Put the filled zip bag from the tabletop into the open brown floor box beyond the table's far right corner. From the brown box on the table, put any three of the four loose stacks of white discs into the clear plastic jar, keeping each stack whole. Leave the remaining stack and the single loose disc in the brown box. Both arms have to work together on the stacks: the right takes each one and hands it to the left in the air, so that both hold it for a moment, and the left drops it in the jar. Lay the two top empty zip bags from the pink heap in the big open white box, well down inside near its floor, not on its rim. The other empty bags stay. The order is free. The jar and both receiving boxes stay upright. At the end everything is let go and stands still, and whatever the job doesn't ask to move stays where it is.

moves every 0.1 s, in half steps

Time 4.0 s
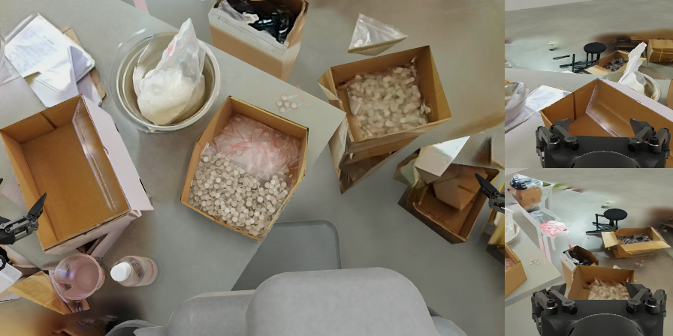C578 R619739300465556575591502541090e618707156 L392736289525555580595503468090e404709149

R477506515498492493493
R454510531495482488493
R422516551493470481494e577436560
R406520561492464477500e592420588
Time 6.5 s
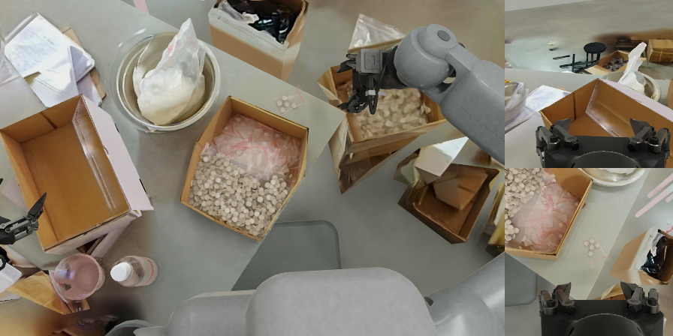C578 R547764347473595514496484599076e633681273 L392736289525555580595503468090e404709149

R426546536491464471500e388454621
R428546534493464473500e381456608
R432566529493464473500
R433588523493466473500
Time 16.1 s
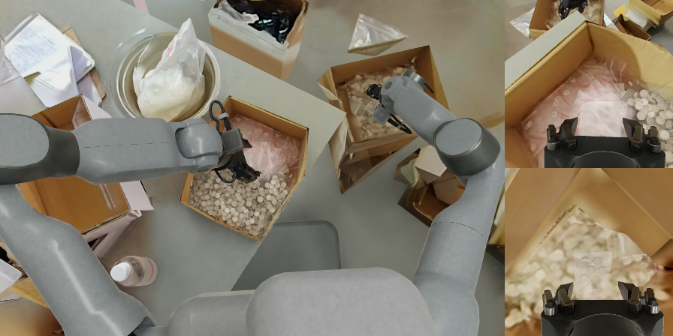C578 R600860375511595529418493557070e601716295 L503797315541590513531500405069e410669287

L500500500
L500500500500500500500
L500500500
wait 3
R499476496498498499495 L501498498
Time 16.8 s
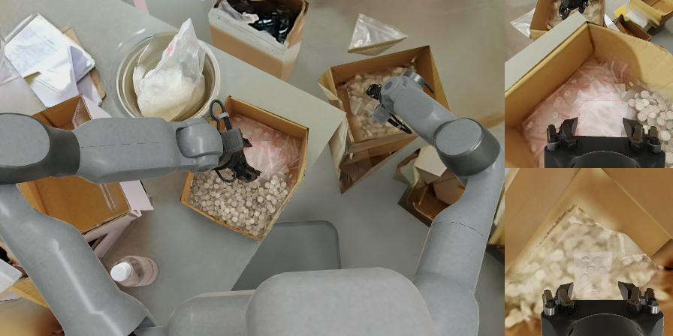C578 R599860374511595528418493556069e602714295 L503797315541590514531500405069e410669287

R497450489498494499495 L501496498
R498410491498492499490 L502496494500500500479
R502386486496492501492 L503498490500500500479e515480504
R498368483498490501495 L502498494500500500485e519478505
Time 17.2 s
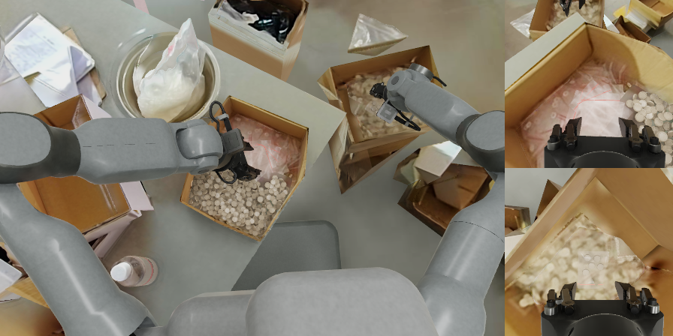C578 R598844370509596526414495551060e611700293 L503796314541590514532500405057e411668287

R496360478498488501500 L499500498499502502492
R489362466495488503493 L499500498500500500492
R488364461498488501493 L501500498500500500492
R483372450498488501489 L499480498e505474495
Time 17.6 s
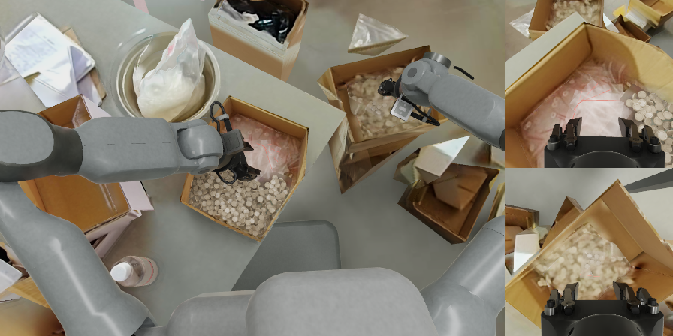C578 R595818361507597523410496543052e622681285 L503796314541590513531500405057e412665287

R477376442497488503493 L499460498e503458488
R470382434497488503489 L486440498
R468388429497488503493 L471436492499500502490
R463392422497488503489e552476417 L449418490499496502490
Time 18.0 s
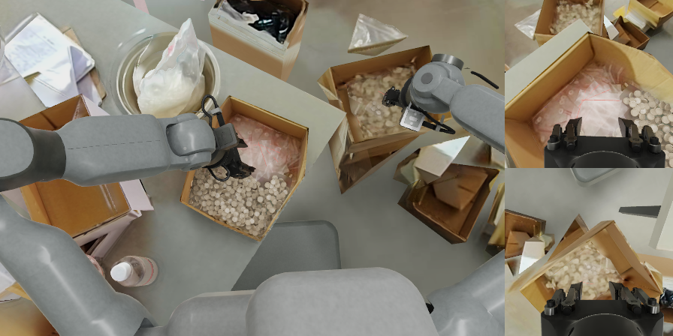C578 R590799348504598520407497535042e631671272 L500786314540591513532500405057e410657283

R463394422497488503493e550488416 L439404487499496502490
R459394422497488503495 L431396487499498502490e460412404
R461394423497488503500 L428394484499498504490e471410395
R461398429499488504493 L417398492501496504490
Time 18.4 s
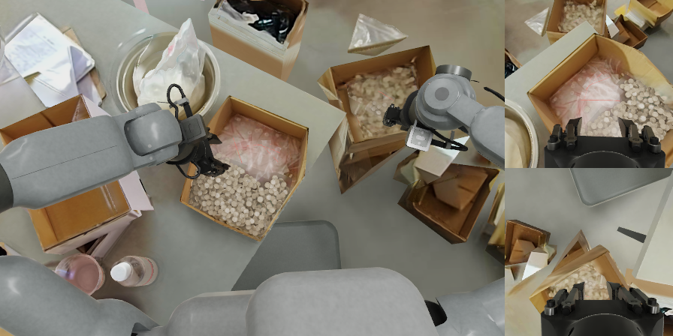C578 R583779331502599515404498527035e640668257 L486766311538592512533499406056e401642264

R465402432499490502493 L411404492501496504490
R469418446499492502495 L400418495501496504490e474452385
R476434460501492502500 L395428498501496502490e486456391
R489464480 L381446503501494504490
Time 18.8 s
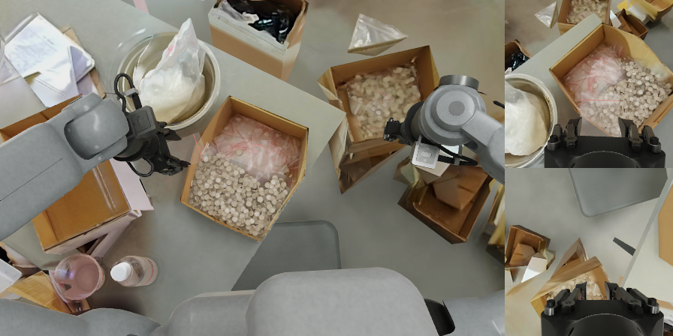C578 R578764318500599513402497521029e644669248 L466749308535593512535499406056e394632241

R495486496 L375456509501492504490
Re496480501 L372472513499492502490
Re493476502 L370484514499494502490e491498450
R504496501 L368492513499494502490e494500461
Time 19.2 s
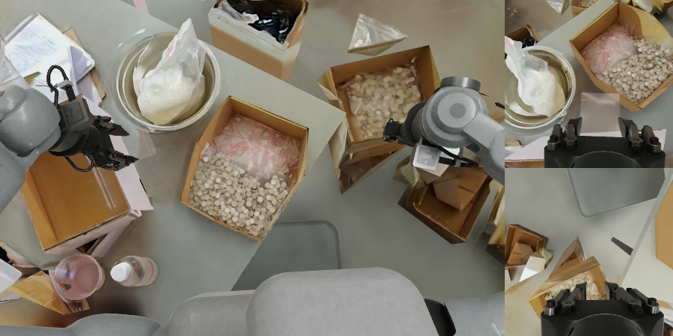C578 R577762318499599514402496520029e644667246 L437743310533594512538499407056e390633226

L366492513501494504490
L368502513501492504490
Re493480502 L370512512499492504490
Re493476504 L394552508e468546504
